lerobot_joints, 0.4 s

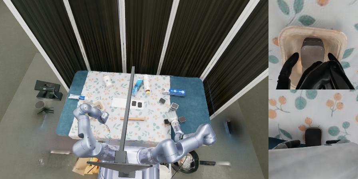R joints 28 -68 2 -106 -53 57 -45, 338 -316 62, -4 20 -98, 98 20 0, 56, tips -15 86 129, -25 132 142, -30 80 93, -38 85 71, -52 85 59. L joints -65 -92 -6 -80 -32 84 56, 381 390 40, 10 -10 -99, 72 70 0, 61, tips 25 84 127, 41 135 138, 34 78 80, 43 82 63, 56 84 49. Camera -140 -34 1329, 52 3 -86, 7 -100 1
{"right_j1.pos": 28.3, "right_j2.pos": -68.2, "right_j3.pos": 2.1, "right_j4.pos": -106.5, "right_j5.pos": -52.9, "right_j6.pos": 56.7, "right_j7.pos": -45.4, "right_grip.pos": 56, "right_thumb_x.pos": -14.7, "right_thumb_y.pos": 85.8, "right_thumb_z.pos": 129.1, "right_index_x.pos": -25.1, "right_index_y.pos": 131.9, "right_index_z.pos": 141.8, "right_middle_x.pos": -29.5, "right_middle_y.pos": 79.9, "right_middle_z.pos": 93.5, "right_ring_x.pos": -37.7, "right_ring_y.pos": 84.9, "right_ring_z.pos": 71.2, "right_little_x.pos": -51.9, "right_little_y.pos": 84.8, "right_little_z.pos": 58.7, "left_j1.pos": -64.7, "left_j2.pos": -92.4, "left_j3.pos": -5.7, "left_j4.pos": -79.9, "left_j5.pos": -32.2, "left_j6.pos": 83.9, "left_j7.pos": 56.4, "left_grip.pos": 61, "left_thumb_x.pos": 25.0, "left_thumb_y.pos": 83.7, "left_thumb_z.pos": 126.8, "left_index_x.pos": 41.2, "left_index_y.pos": 134.6, "left_index_z.pos": 137.9, "left_middle_x.pos": 34.1, "left_middle_y.pos": 78.2, "left_middle_z.pos": 80.1, "left_ring_x.pos": 43.4, "left_ring_y.pos": 81.6, "left_ring_z.pos": 63.4, "left_little_x.pos": 56.1, "left_little_y.pos": 83.6, "left_little_z.pos": 48.6}

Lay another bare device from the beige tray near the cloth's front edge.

{"right_j1.pos": 28.4, "right_j2.pos": -68.0, "right_j3.pos": 2.2, "right_j4.pos": -106.6, "right_j5.pos": -52.9, "right_j6.pos": 56.7, "right_j7.pos": -45.5, "right_grip.pos": 62, "right_thumb_x.pos": -14.6, "right_thumb_y.pos": 86.4, "right_thumb_z.pos": 128.6, "right_index_x.pos": -25.2, "right_index_y.pos": 131.2, "right_index_z.pos": 141.8, "right_middle_x.pos": -29.5, "right_middle_y.pos": 79.9, "right_middle_z.pos": 93.5, "right_ring_x.pos": -37.7, "right_ring_y.pos": 84.9, "right_ring_z.pos": 71.2, "right_little_x.pos": -51.9, "right_little_y.pos": 84.8, "right_little_z.pos": 58.7, "left_j1.pos": -64.6, "left_j2.pos": -92.8, "left_j3.pos": -5.6, "left_j4.pos": -79.5, "left_j5.pos": -32.1, "left_j6.pos": 83.9, "left_j7.pos": 56.3, "left_grip.pos": 44, "left_thumb_x.pos": 23.1, "left_thumb_y.pos": 87.8, "left_thumb_z.pos": 122.7, "left_index_x.pos": 41.9, "left_index_y.pos": 128.8, "left_index_z.pos": 137.4, "left_middle_x.pos": 34.1, "left_middle_y.pos": 78.2, "left_middle_z.pos": 80.1, "left_ring_x.pos": 43.3, "left_ring_y.pos": 81.6, "left_ring_z.pos": 63.3, "left_little_x.pos": 56.1, "left_little_y.pos": 83.6, "left_little_z.pos": 48.6}
